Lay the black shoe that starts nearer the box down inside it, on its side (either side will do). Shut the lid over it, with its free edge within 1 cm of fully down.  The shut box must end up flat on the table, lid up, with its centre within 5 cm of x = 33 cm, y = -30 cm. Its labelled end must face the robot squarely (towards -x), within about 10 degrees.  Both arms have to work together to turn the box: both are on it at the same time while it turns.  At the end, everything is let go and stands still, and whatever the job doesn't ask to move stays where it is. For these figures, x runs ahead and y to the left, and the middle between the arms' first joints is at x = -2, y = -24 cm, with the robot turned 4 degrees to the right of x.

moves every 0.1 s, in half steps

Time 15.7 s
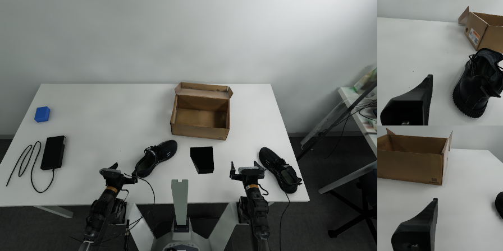C558 R570729341499535594600497502101 L432734339520537591598491482100

R500496503497500500500 L503498500495498496500
R501492504496500501500 L503494500491498492500
R501484514490502500494 L508486501481494485494
R503472523487502503494 L512480503472492476494
R503466533484502502492 L518478507465490471493
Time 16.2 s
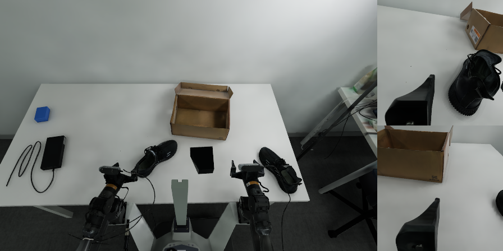C558 R570729342499542591600498502096 L433733339520543588598484485095

R502462542484502502495 L520478510463488468500
R501464550484502502493 L523480513461486467494
R500466556483502501495 L524482514461486467495
R498468562483500501493 L526484518461486467493
R497470568483500501495 L526486520461486467495
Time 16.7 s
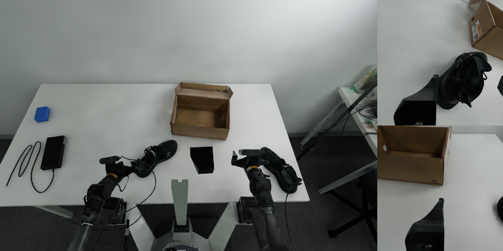C558 R570723351499554584600500501085 L437729341524560576593463500085

R496474574483502501493 L527488522463486465494
R494478578483502501495 L527488522463488465495
R494484583482502499493 L530490522465490464493
R492490587482502499495 L531490524465492464495
R490496589482504499493 L531494527465492464494
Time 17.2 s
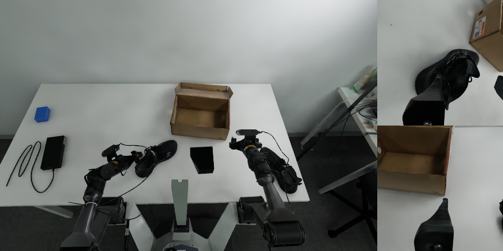C558 R568719367499564576600501500074 L442727346532571562581445521076

R489498587482504499495 L530496525466494466500
R493500563486504498500 L522496518475496474500
R495504562486504498495 L521496517478496474495
R493506569486504498495 L520498520475496471495
R494506561489504499500 L518498517479498476500
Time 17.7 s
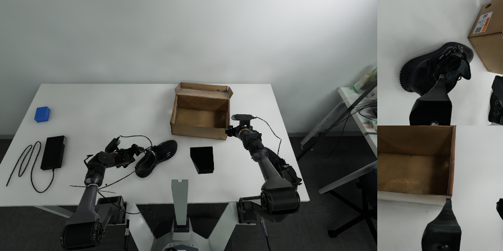C558 R565720384501574568600501497065 L446727350545575548567436538068

R492508565488504497495 L518500517478498474495
R491510570488506497495 L519502518475496471500
R494510561489506496500 L517502515479498476500
R492512562489506496495 L515504513479498473500
R492516565489506496495 L514506512476498473500
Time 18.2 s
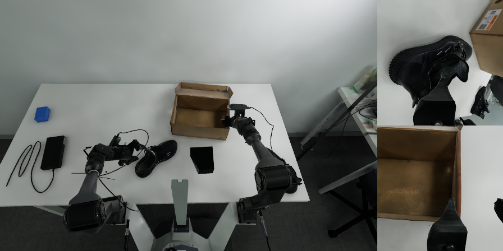C558 R563722395504578562600500494059 L447729353554575539556434550064

R494514558490506497500 L514506512480498475500
R494514551492506496495 L513506507482498476492
R496514544492504496495 L512506506483498478492
R495512539494504495500 L509504505484498479495
R497512532495504496500 L509502505487500483500
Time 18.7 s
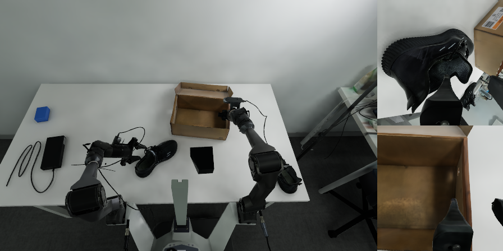C558 R561725406506582558600498491052 L449732354563572530545435561056

R498508527495504496500 L508500504489500486500
R502506519 L508498504494500489500
R502504516 L507498502494500489500
R501504514 L507500502493500488500
R499506518498502497500 L507500502491500489500
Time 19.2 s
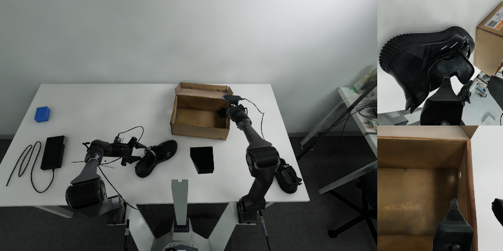C558 R560727410508583556599498490052 L449733355567570527540436565056

R499506518 L508500501491500489500
R499506516 L508498501494500489500
R502504509 L507498502494500489500
R504500505 L507496502497500492500
R504500505 L506496501498502494500
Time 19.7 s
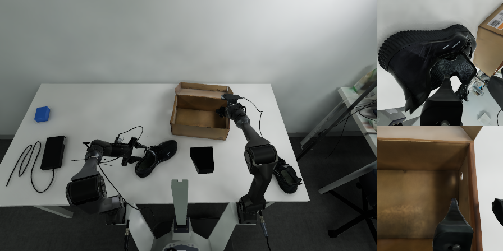C558 R559728412508583555599497489052 L450734355569568525538437568056

R504498505 L506494501
R504500502 L506494501
L504496502
L501496502
L501498502
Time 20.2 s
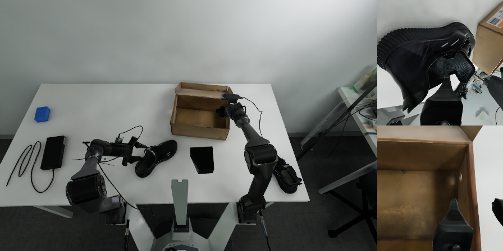C558 R560728412509583555599496489052 L450733355570567524537437568056

hold
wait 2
R501508507 L508508504498502497500
R504516515 L515514506498506494500
R508530527502502499500 L529526511496510488500
R512542539 L541536514495516486500
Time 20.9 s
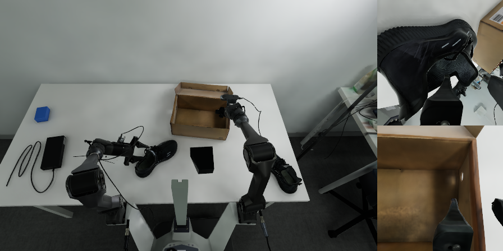C558 R560731414510584554599496489052 L452735356573565521536437568056

R512542541 L541536517495516486500
R512538539 L535532516496512488500
R509524528504502502460 L521522511498506494460
R507512522504500502460 L513514507500504497460
R507502515504500502462 L506508505500502500460
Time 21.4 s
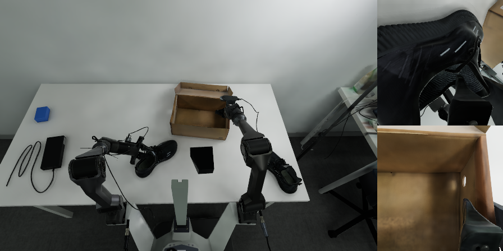C558 R561739419511584553599495488018 L459741358580558512536436568023

R505496509504500499482 L504506502501500502477
R501496507504500502491 L499512493496502505491
R501496507504500502491 L498510491496502505491
R501496507504500502491 L507484499506504508491
R499496508 L515458506514506512491
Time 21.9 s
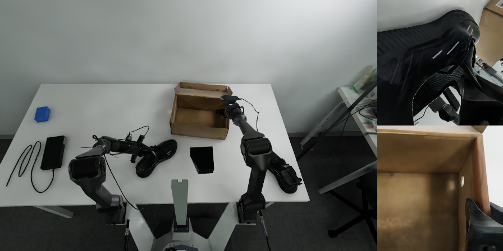C558 R562739420511584553599495488010 L460739360580558513538434564009

R499496506 L522434508523508510491
R499496506 L526414510530508510491
R499498506 L527408509532510508491
R501498504 L519434505522508506491
R500498503 L520434502524508504491
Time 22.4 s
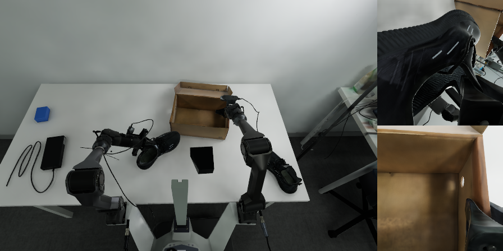C558 R562739420511583554599495488010 L464725362578560518544426551009

L523426497526508505491
L528412496532510505491
R499498498 L528404496535512506491
R498498497 L528404496538514506491
R496498495 L524416494534512504491
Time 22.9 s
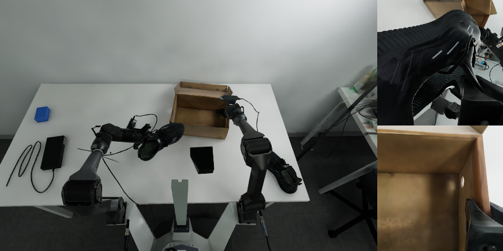C558 R562739420511583555599495488010 L469710363578558524550420531009

R488498471 L525414493536514505491
R478498449 L525410493541518507491
R479500453 L521430494532514505491
R472500441 L516442498531514507491
R466498430 L516450501532514508491
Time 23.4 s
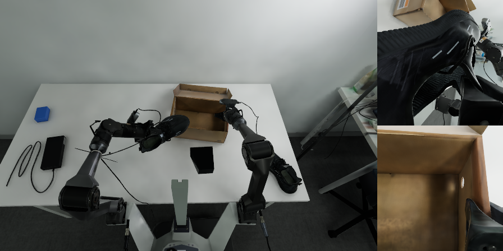C558 R560739414511583555599495488010 L473699363578556527555417513009

R467498425 L515450503535516509491
R466498420 L516456511535518509491
R466496417 L515464516536518510491
R470496422 L515472519533518510491
R469496420 L516484523531518511491
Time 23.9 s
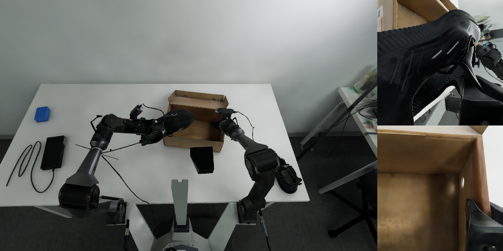C558 R553739398510583555599496488010 L476693365579555527560421488009

R469494418 L513492530533520513491
R473494422 L513496530530518512491
R476494420 L515504536534520514491
R476494417 L519510541539522515491
R485492435 L522514541542524515491
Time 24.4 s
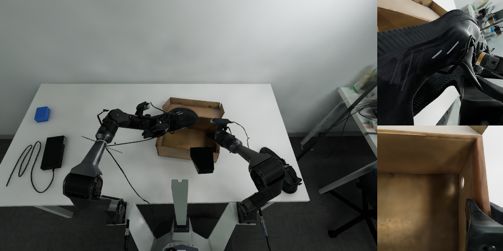C558 R546739383509583555599496488010 L480696370578558523562430464009

R494492456 L522514538542524515491
R502486476500502497531 L518504527534518511491
R506482485500502497531 L513496520528512506491
R506468478501502494523 L508488514520504502491
R507464469498502494500 L504486512516500501491
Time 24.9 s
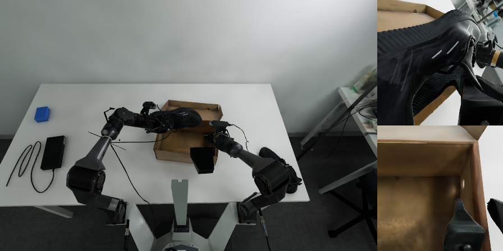C558 R543736379507582557599500488039 L482700373577560522561440448009

R509460465497502492500 L503484510512498499491
R510466467495502491500 L502484509510496500491
R510478474495500491500 L502484509509496498491
R512484476495500491500 L502484509509496498491
R511486479495500491500 L501484507507498499491
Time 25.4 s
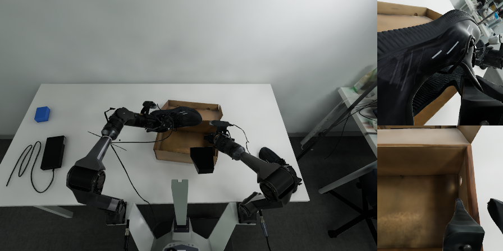C558 R543730375508581558599500487039 L482700374577559524561442447009

R513484477495500491500 L501486504
R513484477495500491500 L500488500
R512484476495500491500 L500492500
R512486476495500491500 L499496498
R512490480495500491500 L500496500
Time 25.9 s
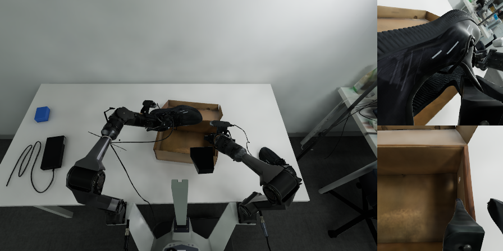C558 R542728373508581557599500487039 L483698374577559525561442446009

R512494483495500491500
R512496486495498491500
R513496487495498491500
R513498490495500491500
R511498489495500491500
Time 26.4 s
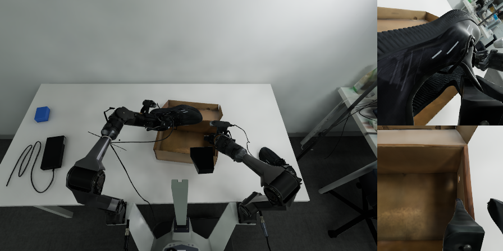C558 R543727372508582557599499487039 L483698374577558525561443446009

R511500491497500492500
R508500494
R503500498
hold
hold
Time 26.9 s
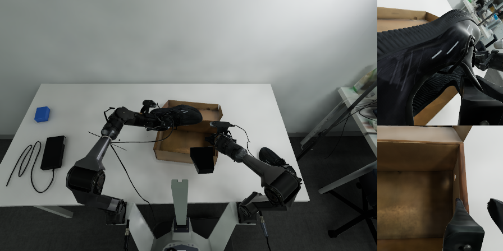C558 R544727371511582556599496487039 L483698374577559525561443446009

hold
R499496508496502505500
R498490514496504511500
R497478538492508522505
R496470556489512531505
R499470574489512539507 L512510499
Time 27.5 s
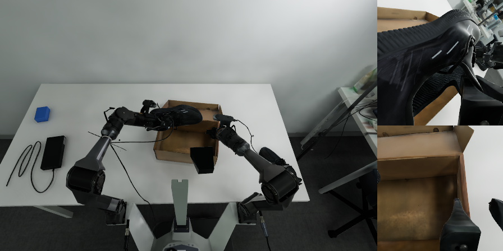C558 R544722377503585552598508482045 L483698374577559525561443445009

R502476582489512541500 L523518497500504500491
R503486563492508532500 L522518498
R508494562495506529500 L534538499501506502491
R513498566496508531500 L550558499500508503491
R519498567495508529500 L553564500498508501491
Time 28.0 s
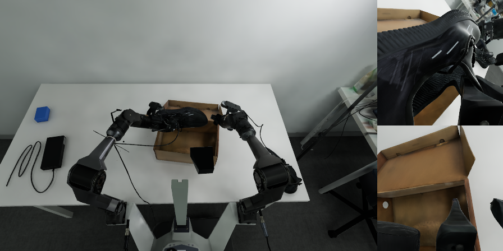C558 R546719390486587547592529474048 L490702373578559523559446440009

R521502570496508531507 L551572501498506501491
R527508570497508532507 L547578502500506500491
R527512565496508531500 L541580501501504502491
R530518565497508532505 L532588503
R532520564497506532505 L525592506500500503491
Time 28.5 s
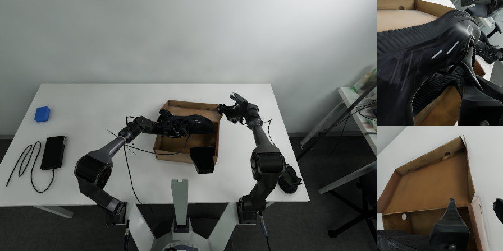C558 R550719402472584547583545469057 L498714373578559521557447437009

R532522561497506532500 L518592507499500506491
R534526560499506534500 L512594509499496506491
R534530560498506537500 L506598511498496507491
R530530552500506533500 L503588510498494507491
R530536555501506537507 L500580510498494507491
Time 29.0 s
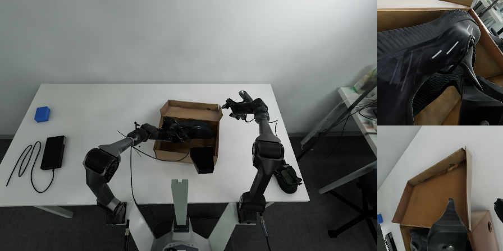C558 R557725415454575547568564464060 L501732375575562524560451437009

R530542558500506543507 L501572507498494507491
R528550559502506549508 L501556504496496505491
R523554556502506552505 L500542500
R509556551505504552506 L499528496496500501540
R500558548505502552500 L498520491496502501540
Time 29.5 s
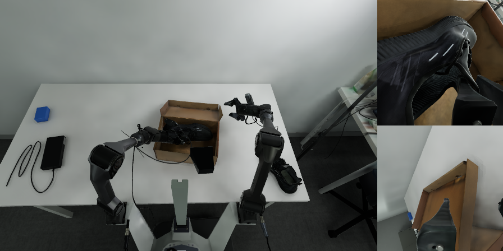C558 R561736425434556550542583462072 L501739378573563527563454437027

R486558541505502549506 L498518491494500502537
R479556534504502548500 L497520490492500503518
R480544523504502538500 L493516488491500502505
R482530516504500528500 L487512487493500501500
R489514509502500516500 L474492482
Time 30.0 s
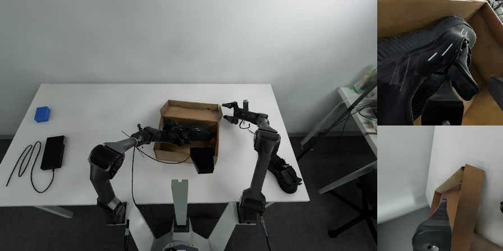C558 R557746430423537552519591463077 L500739377573563527563454437055

R494504505502500509500 L462472477
R498500504 L460448475494502499500
L464436477494504499500
L477458480493504501500
R498504501 L492462499494506505460
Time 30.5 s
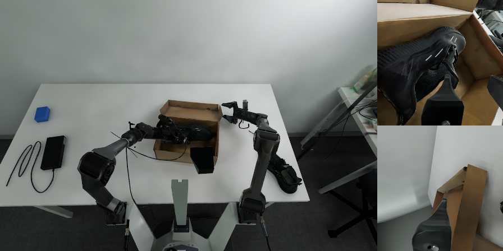C558 R557746431422535552517592464077 L495728376574562527563453437055

L502466516493510511460
L512470539492510519460
L518486552490510526478
L518516557486506534495
L520536552484504538500
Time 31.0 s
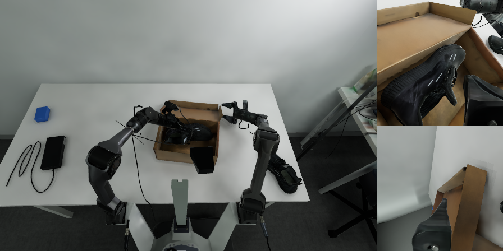C558 R557747431422534552516592464077 L499719387567571523563462433000

L517566538482502539500
L510586525482498539500
L500590500485498529500
L492584481488498520500
L489564460491498512500
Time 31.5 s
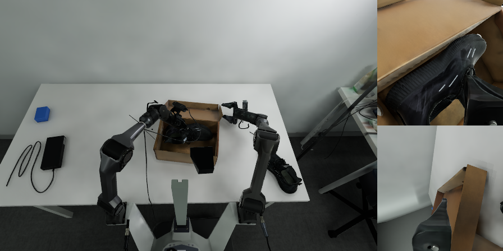C558 R557747431422534552516592464077 L502731389553583516569469435000

L486552450493498508500
L486540443496498505500
L487532441
L490532445
L492534448
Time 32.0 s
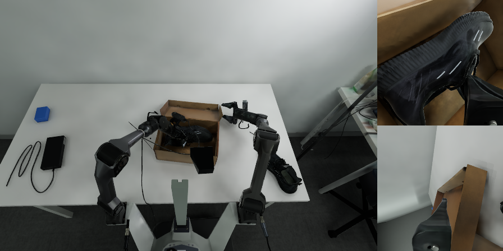C558 R557747431422534552516592464077 L500738378550585515570470435000

L493524462
L495512474
L481480489500496500500
L469454496499494498500
L449446506499490498500
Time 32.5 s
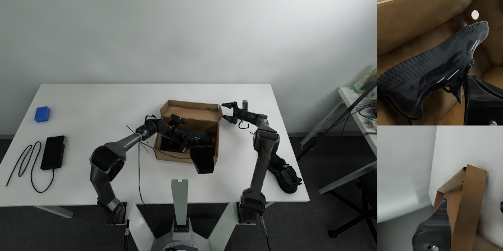C558 R557747431422534552516592464077 L498734374552584517570470435000

L433446514499488498500
L426450522502486499500
L423454522502486499500
L425456520502486499500
L425458520502488496500
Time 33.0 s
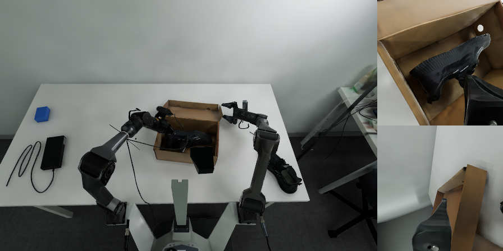C558 R557747431422534552516592464077 L484722380552582525575470441000

L446472512500490497500
L446470512500490497500
L441466513500488497500
L430458514502486496500
L446470509502490496500
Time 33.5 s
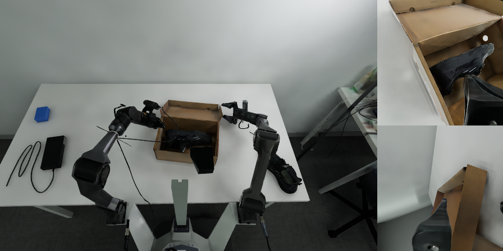C558 R557747431422534552516592464077 L472714384551580532580470447000

L448470508502490496500
L441468508501488494500
L435462510501486494500
L448470508502490496500
L457476503502492496500
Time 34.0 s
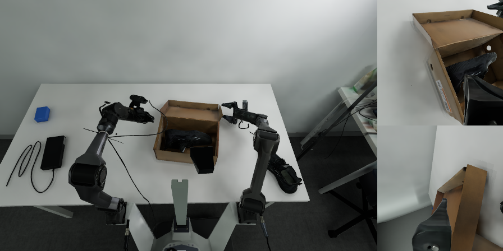C558 R557747431422534552516592464077 L461707388550577539583470452000

L463480501500492497500
L464482500499492496500
L467484500499492496500
L472488499498494497500
L479492499
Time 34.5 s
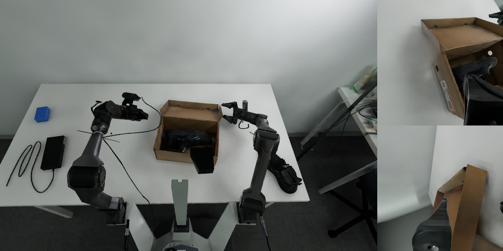C558 R557747431422534552516592464077 L454702389550575544584470456000

L483494498499496498500
L488498497
L488498497
L485498497498496497500
L483496498
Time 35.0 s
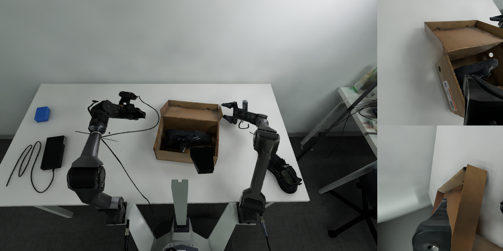C558 R557747431422534552516592464077 L451700389549574546585470457000

L488498497
L494500495
L498502494
L499504496
L499504496
L499504496
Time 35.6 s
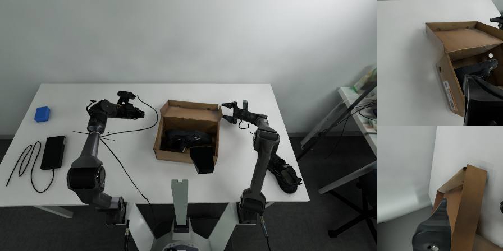C558 R557747431422534552516592464077 L451700389549574546585469457000

L498504497
L498504497
hold
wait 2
R491502505
R482504509
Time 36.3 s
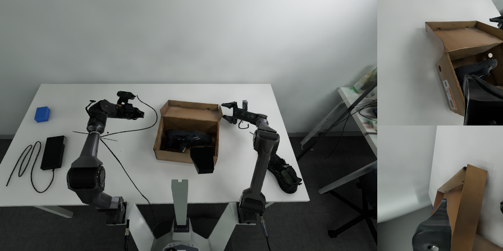C558 R557747431422534552516592464077 L450700389550574545585469458000

R463510518
R452514527
R455510533503500500500
R461502535506500501500
R476474534516498498495
